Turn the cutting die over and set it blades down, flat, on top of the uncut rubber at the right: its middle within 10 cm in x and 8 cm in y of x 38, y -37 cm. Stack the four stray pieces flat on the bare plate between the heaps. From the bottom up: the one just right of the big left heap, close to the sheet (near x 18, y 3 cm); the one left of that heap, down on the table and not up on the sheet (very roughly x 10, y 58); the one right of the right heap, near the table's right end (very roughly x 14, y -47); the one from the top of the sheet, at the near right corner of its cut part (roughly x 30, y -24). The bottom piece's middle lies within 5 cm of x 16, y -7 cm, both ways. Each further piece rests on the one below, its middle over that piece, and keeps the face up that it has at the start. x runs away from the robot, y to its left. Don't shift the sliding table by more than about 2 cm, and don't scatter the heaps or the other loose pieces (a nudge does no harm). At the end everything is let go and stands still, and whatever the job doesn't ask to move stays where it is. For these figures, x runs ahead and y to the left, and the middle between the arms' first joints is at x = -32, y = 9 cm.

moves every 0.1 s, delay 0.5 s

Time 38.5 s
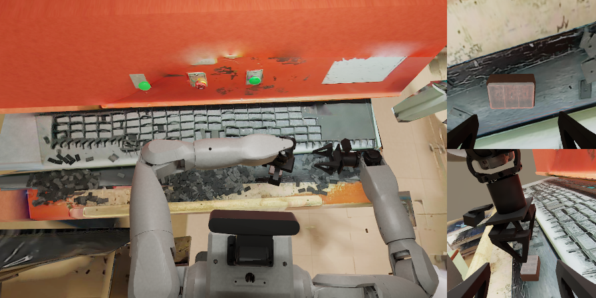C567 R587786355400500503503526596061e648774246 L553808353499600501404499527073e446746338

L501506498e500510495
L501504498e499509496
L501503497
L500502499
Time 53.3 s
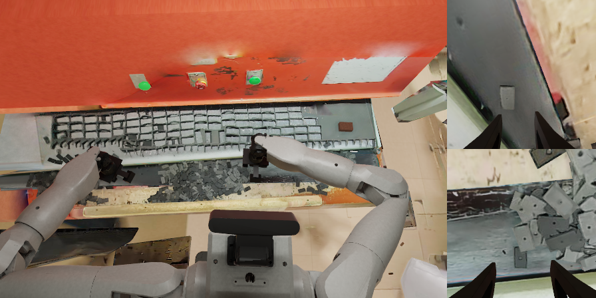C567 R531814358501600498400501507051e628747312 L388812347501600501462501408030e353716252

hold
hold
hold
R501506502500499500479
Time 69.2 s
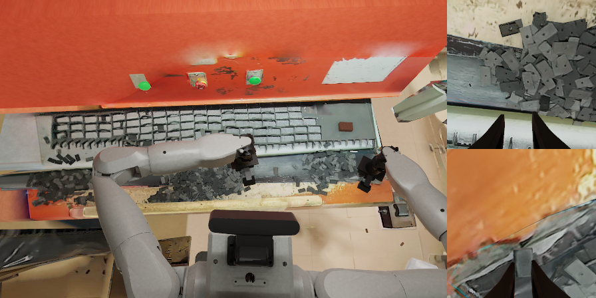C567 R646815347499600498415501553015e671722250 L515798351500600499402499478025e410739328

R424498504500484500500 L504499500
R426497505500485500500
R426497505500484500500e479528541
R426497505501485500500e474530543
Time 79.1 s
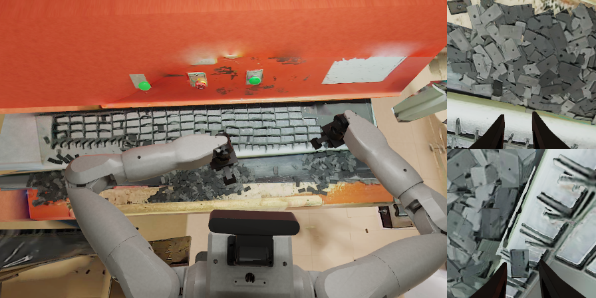C567 R611809380500600500456500590029e656736284 L498795351500600500405500470025e394734320

R500502502501500500495
R499502502501500500495
R499501502501500500495
R499501501501500500495
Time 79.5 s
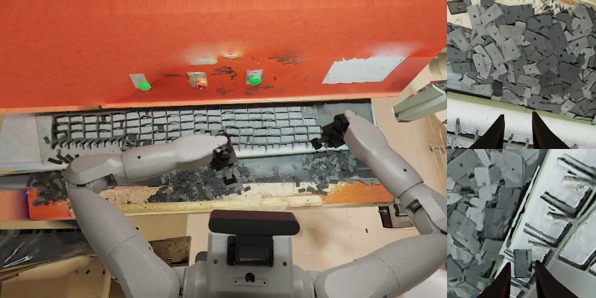C567 R611809380500600499456501590022e656736284 L498795351500600500405500470025e394734320

R498493502501500501495
R498485501501500501495
R488474493501495500495
R478466485500491500507
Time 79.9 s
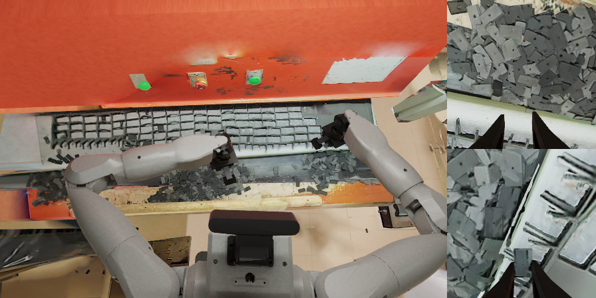C567 R612809380500600499456501590016e657736284 L498795351500600500405500470025e394734320

R465472478501478500500
R457482473501466500500
R453491468500461500500
R453496466499461499500
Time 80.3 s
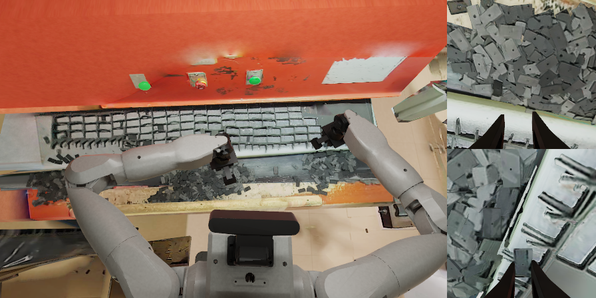C567 R610808379500600499455501589015e657736283 L498795351500600500405500470025e394734320

R452497468500461499500
R450497469500461500500
R453504475500469500500
R457510482501477500500
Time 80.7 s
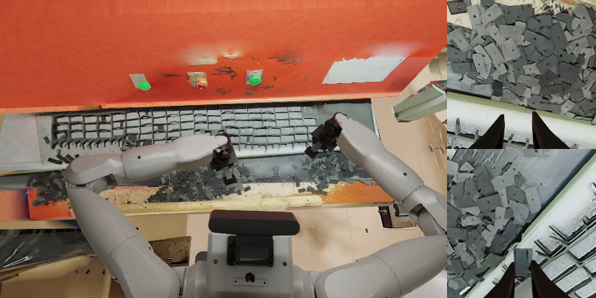C567 R596800371499600500427499568015e658734283 L498795351500600500405500470025e394734320

R467514490501488500500
R475515493500495500500
R484512497
R489509500
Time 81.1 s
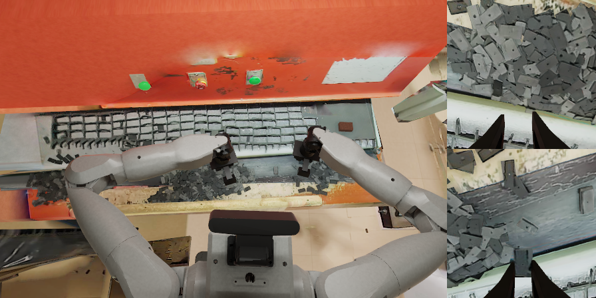C567 R576801358500600499402500520015e656736286 L498795351500600500405500470025e394734320

R494506502
R496504502
hold
R499497501e499495504
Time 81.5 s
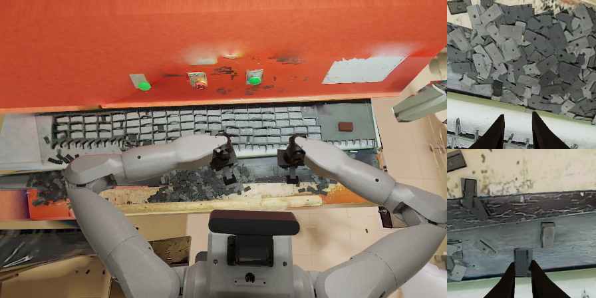C567 R563807354499600500400499503015e651740291 L498795351500600500405500470025e394734320

R501496501e500494503
R502495503
R502493505
R502493504
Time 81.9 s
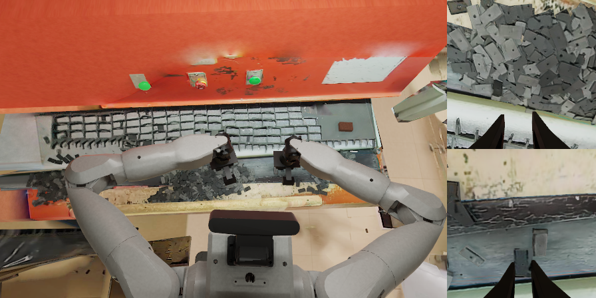C567 R560811355499600500400499503015e649743292 L498795351500600500405500470025e394734320

R501496502
hold
hold
hold
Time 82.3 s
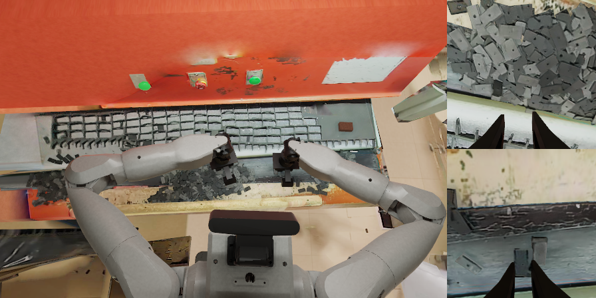C567 R560812354499600499400499503015e649742293 L498795351500600500405500470025e394734320

R497505500500500500505
R493511500
R491515500
R489517499
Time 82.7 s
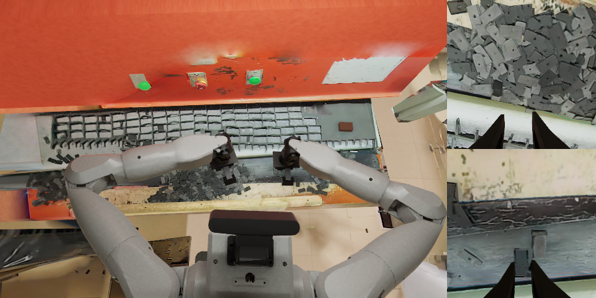C567 R560811354500600499400500503015e648742293 L498795351500600500405500470025e394734320

R491516497
R493512498
R495509499
R496508499
R498506499
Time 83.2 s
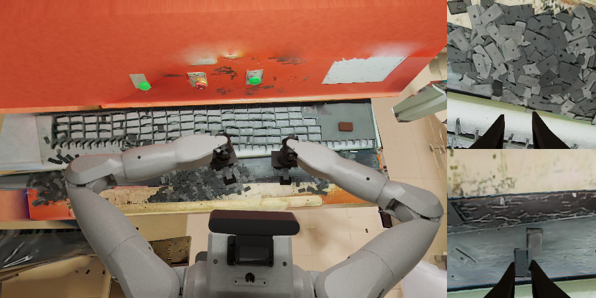C567 R558813356500600501400500504015e647743294 L498795351500600500405500470025e394734320

R499504498
R500502499
hold
R500502499
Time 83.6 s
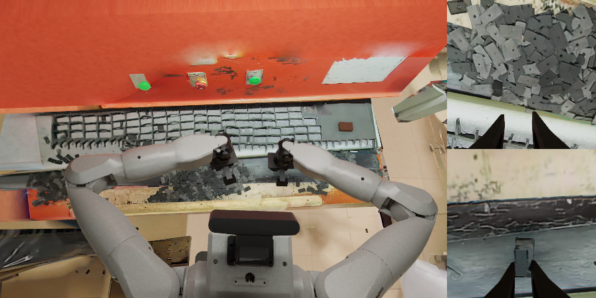C567 R556817356500600500400500503015e645745296 L498795351500600500405500470025e394734320

R500502499
hold
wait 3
R500500500500500500514
R500500500500500500511
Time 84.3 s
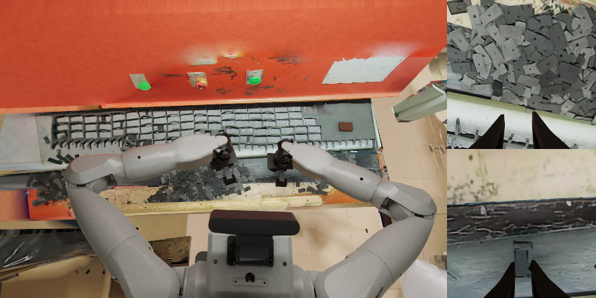C567 R556818355500600500400500503015e645746296 L498795351500600500405500470025e394734320

R500493500500500499506
R500486500
R503468500
R507454500
R522451501
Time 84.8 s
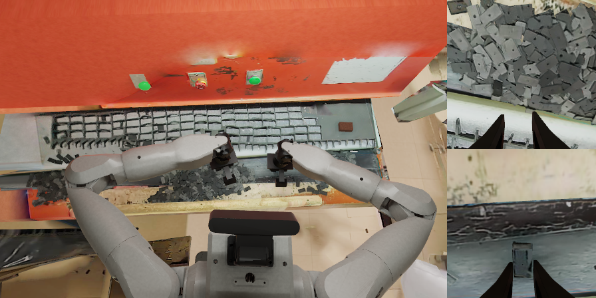C567 R555818355499600500400499503023e645746296 L498795351500600500405500470025e394734320

R534458500
R533475497
R525488497
R511495497
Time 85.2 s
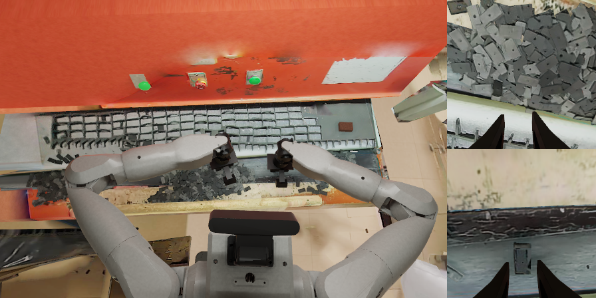C567 R555812353500600498400500503026e646744295 L498795351500600500405500470025e394734320

R501496499
R499498500
R499498500
R499498500
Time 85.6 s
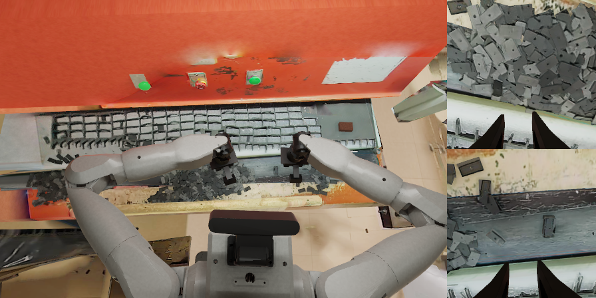C567 R567798353501600500400501504026e653735290 L498795351500600500405500470025e394734320

R499498500
hold
hold
hold
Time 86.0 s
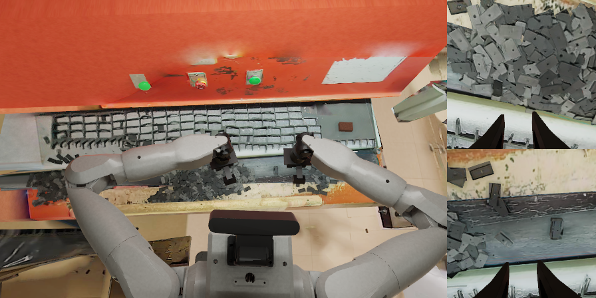C567 R569798352501600500400501504026e655735288 L498795351500600500405500470025e394734320

hold
hold
hold
hold
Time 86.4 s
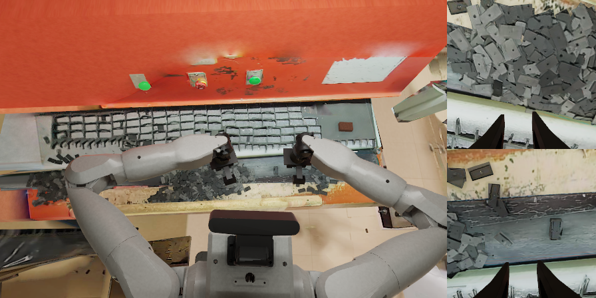C567 R568798352501600500400501504026e655735288 L498795351500600500405500470025e394734320

hold
hold
hold
hold
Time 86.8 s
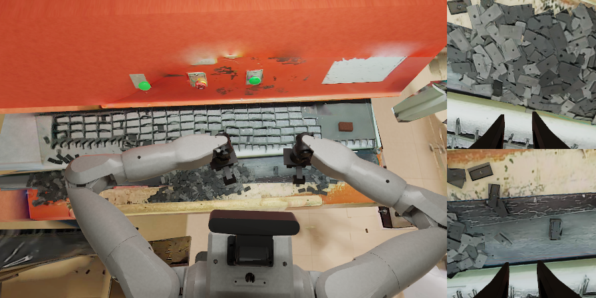C567 R568798352501600500400501504026e655735288 L498795351500600500405500470025e394734320

hold
hold
hold
hold
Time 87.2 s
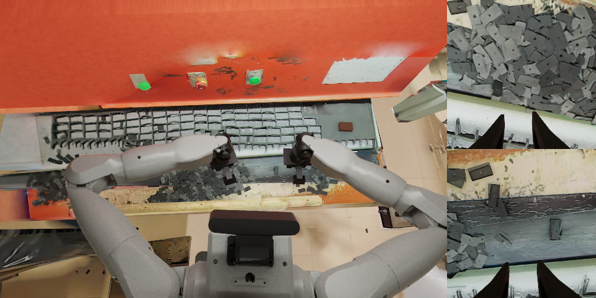C567 R568798352501600500400501504026e655735288 L498795351500600500405500470025e394734320

done
